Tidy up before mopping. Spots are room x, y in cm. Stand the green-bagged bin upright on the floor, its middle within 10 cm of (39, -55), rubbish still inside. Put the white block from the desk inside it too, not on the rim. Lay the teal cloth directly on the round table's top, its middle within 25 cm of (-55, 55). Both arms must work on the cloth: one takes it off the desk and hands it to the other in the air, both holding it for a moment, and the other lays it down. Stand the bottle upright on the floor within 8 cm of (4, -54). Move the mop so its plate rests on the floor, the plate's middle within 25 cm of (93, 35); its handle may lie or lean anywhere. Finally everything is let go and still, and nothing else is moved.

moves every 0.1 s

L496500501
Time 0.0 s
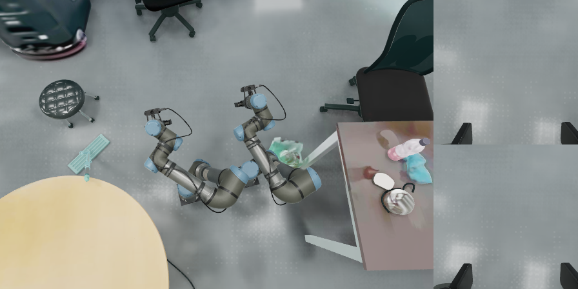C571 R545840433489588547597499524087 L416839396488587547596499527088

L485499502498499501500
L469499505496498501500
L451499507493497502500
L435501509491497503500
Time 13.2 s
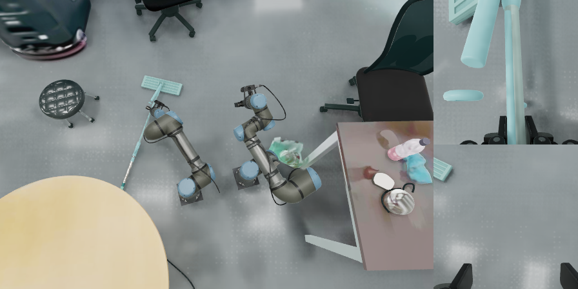C571 R545840433489588547597499524087 L358981493457574553577560479020

L499508501501501500528
L499503501501500500528
L499499500501500500528
L499501499500500500519
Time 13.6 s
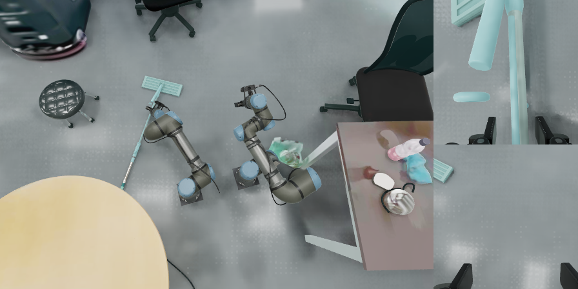C571 R545840433489588547597499524087 L358982493458573554577560479046

L499501499500500500505
hold
hold
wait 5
L502494498500500500539
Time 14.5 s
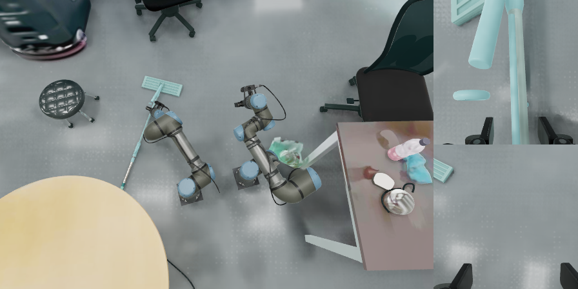C571 R545840433489588547597499524087 L358982493458573553577560479049

L503489496500500500539
L504483495500500500538
L504481496500500500525
L504481495500500500512
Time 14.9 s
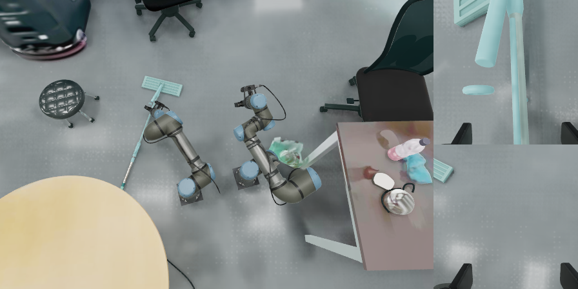C571 R545840433489588547597499524087 L359979491458574553578559479088

L504482495
L504482495
L504481496
L503486498
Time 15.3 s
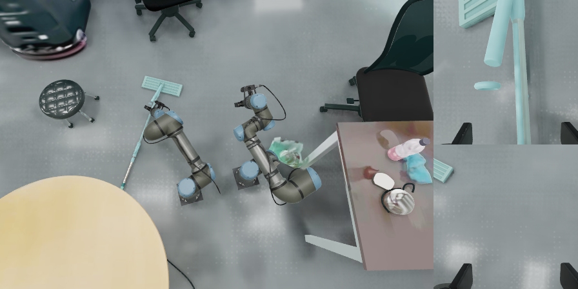C571 R545840433489588547597499524087 L361973488458574553578559479087

L501491500
L500496501
L500496502
L500496502
L500496502
L500497501
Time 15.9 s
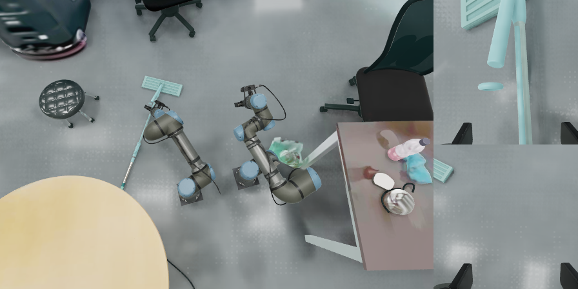C571 R545840433489588547597499524087 L361972488458574553578559479087

L500498501
hold
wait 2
R507510500498502499500
R526537500494508498500
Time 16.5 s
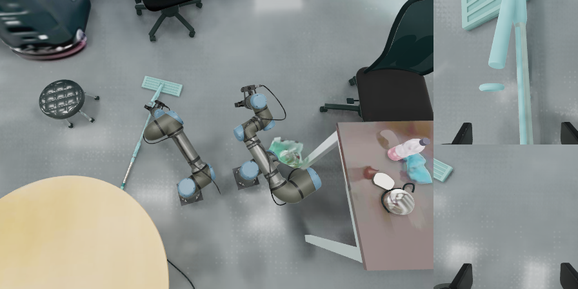C571 R547842433490588546597499522087 L361971488458573553578560479087

R554575495488517496500
R580608482483525495500
R594627460479530495500
R563586467486520497500
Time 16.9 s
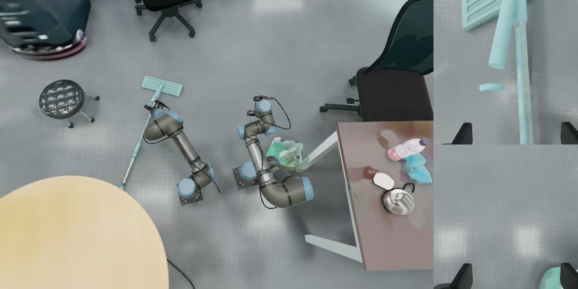C571 R574879426507596527600494493087 L361971488458573553578560479087

R561586451485521499500
R560590433483523500500
R552579439485521500500
R536564439488518501500
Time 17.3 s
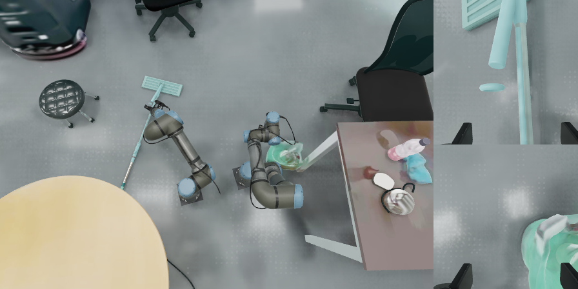C571 R594908406513599506595490470087 L361971488458573553578560479087

R526554441490516501500
R526554437489516502500
R509522472495507501500
R502506493
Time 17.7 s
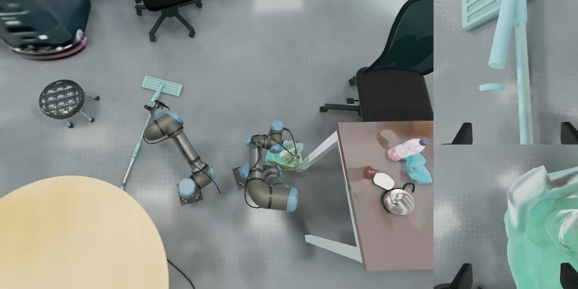C571 R601922390511599495590487457087 L361971488458573553578560479087

hold
hold
hold
hold
R502506499500499500482
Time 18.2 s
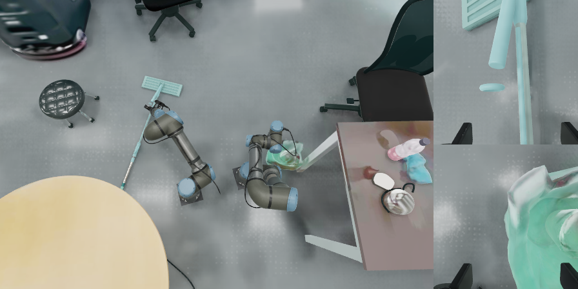C571 R601922390511599495590487457087 L361971488458573553578560479087

R503511498500498500482
R504516497500497500483
R503516497500497500500
R503516497499497500500
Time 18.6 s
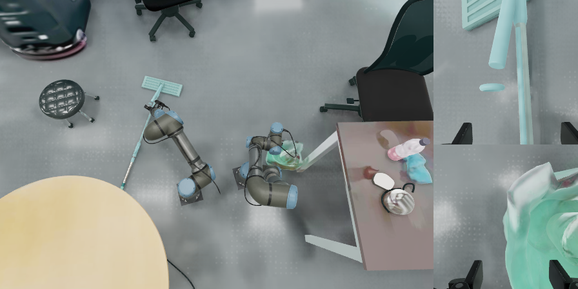C571 R602927389512599495591487460069 L361971488458573553578560479087

R503516497499497500500
R504516497
R503512498500498500500
R502512498
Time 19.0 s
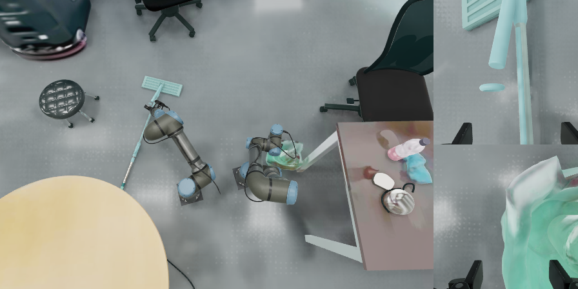C571 R603933388512599495592487463069 L361971488458573553578560479087

R502514499
R502517499
R502516499
R502516499
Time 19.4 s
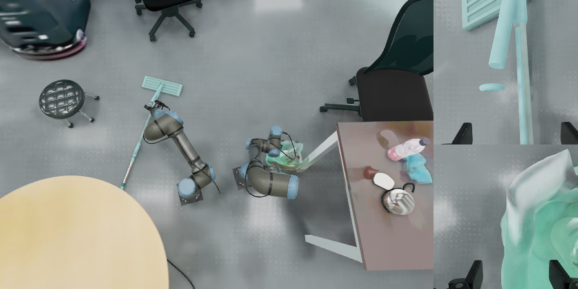C571 R604938388512599495592487464069 L361971488458573553578560479087

R502515499
R502514499
R501509499
R501504499500500500460
